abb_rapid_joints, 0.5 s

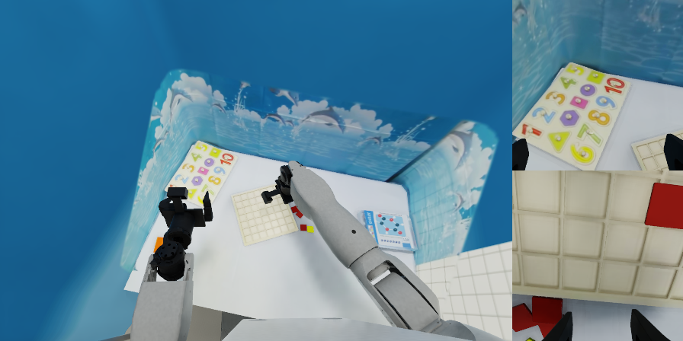R joints -16 -8 33 68 74 -5 79, 532 -62 45, 0 0 -100, 93 37 0, 38. L joints -32 4 3 -125 4 27 1, 438 249 294, 92 0 -39, 0 -100 -1, 89. Torso joints -111. Base. Head 0 60. Camera 162 59 913, 50 0 -87, -2 -100 -1
T_ROB_R: MoveAbsJ [-16.4,-8.3,32.6,68.3,73.7,-5.0,78.5], vmax, fine, tool0;
T_ROB_R: g_MoveTo 38.3;
T_ROB_L: MoveAbsJ [-31.7,3.7,2.9,-125.1,3.9,26.7,0.6], vmax, fine, tool0;
T_ROB_L: g_MoveTo 89.1;
Set_torso [-111.5];
Set_base [0.0,0.0,0.0];
Set_head [0.0,59.7];

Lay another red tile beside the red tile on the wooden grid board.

T_ROB_R: MoveAbsJ [-13.6,-14.8,32.5,71.7,71.8,3.9,76.4], vmax, fine, tool0;
T_ROB_R: g_MoveTo 39.2;
